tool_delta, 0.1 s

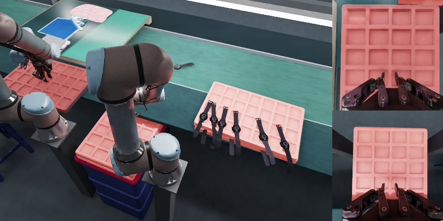R -213 1031 801, -1 100 0, -92 -1 39, 35. L -707 994 1090, 0 100 0, -35 0 -94, 35. Camera 1028, 0 76 65, 100 0 0

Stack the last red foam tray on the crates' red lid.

R486459428500500500501 L500501505500500500499
